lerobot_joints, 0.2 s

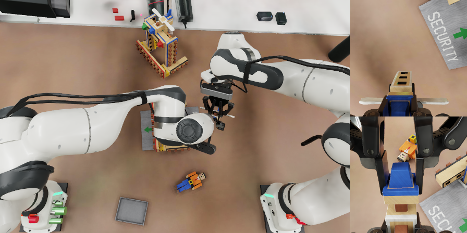R joints 22 15 11 -113 19 98 -128, 333 -217 197, -61 6 -79, 37 90 -22, 32. L joints -61 28 -11 -95 35 149 104, 304 -191 245, 39 -37 -84, 37 90 -23, 31. Camera -12 -4 1117, 35 -4 -93, 0 -100 4
{"right_j1.pos": 22.3, "right_j2.pos": 14.6, "right_j3.pos": 10.5, "right_j4.pos": -113.1, "right_j5.pos": 18.8, "right_j6.pos": 97.7, "right_j7.pos": -128.4, "right_grip.pos": 36, "left_j1.pos": -61.2, "left_j2.pos": 28.2, "left_j3.pos": -11.3, "left_j4.pos": -95.2, "left_j5.pos": 35.5, "left_j6.pos": 148.8, "left_j7.pos": 104.0, "left_grip.pos": 34}

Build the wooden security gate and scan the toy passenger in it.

{"right_j1.pos": 22.3, "right_j2.pos": 14.6, "right_j3.pos": 10.5, "right_j4.pos": -113.2, "right_j5.pos": 18.8, "right_j6.pos": 97.7, "right_j7.pos": -128.4, "right_grip.pos": 0, "left_j1.pos": -61.3, "left_j2.pos": 29.3, "left_j3.pos": -11.1, "left_j4.pos": -94.4, "left_j5.pos": 36.1, "left_j6.pos": 149.3, "left_j7.pos": 103.7, "left_grip.pos": 0}
